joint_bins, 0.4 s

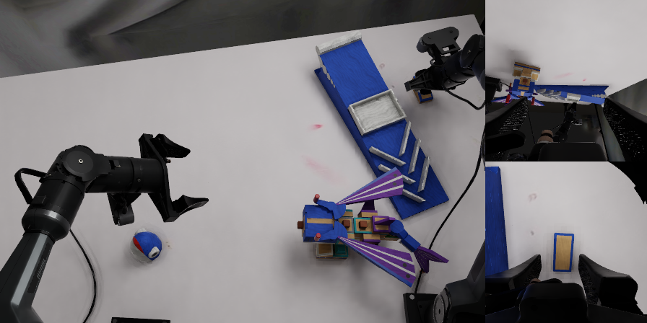R joints -16 125 -94 12 40 -32, 509 -402 60, 40 4 -91, 16 -99 3, 50. L joints 1 81 -54 -46 59 -92, 270 138 209, 20 -65 -74, 96 29 1, 99. Camera -4 -1 843, 42 6 -91, -8 -99 -10

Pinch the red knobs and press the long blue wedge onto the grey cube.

128 129 126 128 130 128 127 128 128 128 128 128 128 255
